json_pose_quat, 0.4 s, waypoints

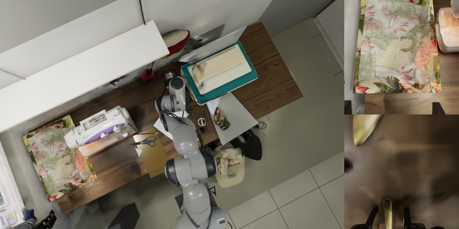R 661 -481 13, -3 0 -100, -6 -100 1, 30. L 344 358 383, 44 -1 -90, 0 -100 1, 88. Camera 422 -338 1489, 10 -5 -99, -41 -91 0
{"right": {"position": [0.661, -0.481, 0.013], "rotation": [0.003, 0.999, -0.031, -0.015], "gripper": 0.030}, "left": {"position": [0.344, 0.358, 0.383], "rotation": [0.004, 0.974, -0.001, 0.228], "gripper": 0.088}}

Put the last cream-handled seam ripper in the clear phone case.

{"right": {"position": [0.665, -0.480, 0.012], "rotation": [0.002, 1.000, -0.029, -0.005], "gripper": 0.000}}
